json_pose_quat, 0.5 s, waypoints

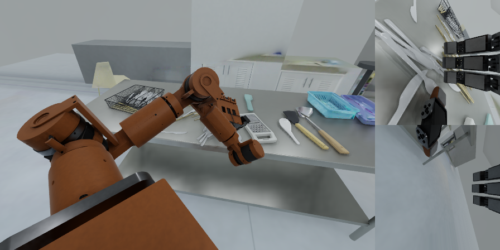R 501 -438 -226, 58 12 -80, -14 99 5, 114, tips -129 -30 147, -227 -163 111, -204 -195 108, -176 -221 95. L 640 513 17, -7 30 -95, -20 93 31, 25, tips -133 67 122, -124 96 122, -98 120 121, -74 144 110. Base. Head 53 35. Camera 57 44 513, 50 65 -57, 80 -60 0
{"right": {"position": [0.501, -0.438, -0.226], "rotation": [0.309, -0.062, 0.948, 0.046], "gripper": 0.114, "thumb": [-0.129, -0.030, 0.147], "index": [-0.227, -0.163, 0.111], "middle": [-0.204, -0.195, 0.108], "ring": [-0.176, -0.221, 0.095]}, "left": {"position": [0.640, 0.513, 0.017], "rotation": [0.020, 0.103, -0.982, -0.154], "gripper": 0.025, "thumb": [-0.133, 0.067, 0.122], "index": [-0.124, 0.096, 0.122], "middle": [-0.098, 0.120, 0.121], "ring": [-0.074, 0.144, 0.110]}, "base": [0.000, 0.000, 0.000], "head": [0.924, 0.604]}

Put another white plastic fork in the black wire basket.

{"right": {"rotation": [0.308, -0.062, 0.948, 0.046], "index": [-0.227, -0.162, 0.111], "middle": [-0.203, -0.194, 0.109]}, "left": {"position": [0.670, 0.511, 0.017], "rotation": [0.019, 0.103, -0.983, -0.154], "index": [-0.123, 0.096, 0.122]}, "head": [0.922, 0.606]}
